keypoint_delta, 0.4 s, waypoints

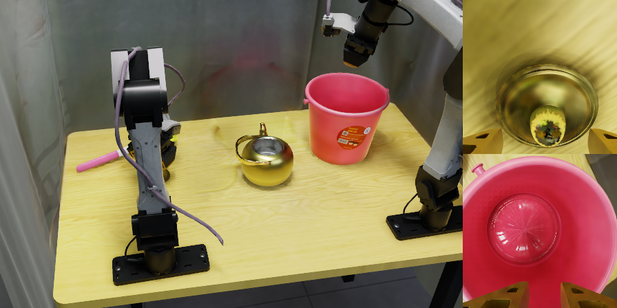R 284 573 1111, -21 93 32, 35 -23 91, 17. L -197 807 1009, 0 100 -1, 90 0 -44, 50. Camera 852, 0 61 79, 100 0 0

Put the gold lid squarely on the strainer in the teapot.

R500500500499501496502499504 L500517499496499501504500497
